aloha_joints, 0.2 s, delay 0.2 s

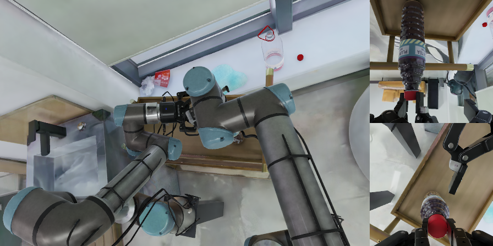R joints 110 -94 106 -99 -89 79, 365 25 508, -4 1 -100, 86 52 -3, 30. L joints 80 -91 139 -180 -149 44, 397 89 520, 18 -90 -39, 98 20 0, 87. Camera 139 -187 1347, 23 39 -89, 11 -92 -37
[1.391, -1.586, 2.427, -3.133, -2.596, 0.771, 1.00, 1.924, -1.648, 1.842, -1.729, -1.548, 1.383, 0.35]

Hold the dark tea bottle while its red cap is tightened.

[1.395, -1.585, 2.425, -3.133, -2.597, 0.773, 1.00, 1.924, -1.648, 1.842, -1.729, -1.548, 1.383, 0.05]
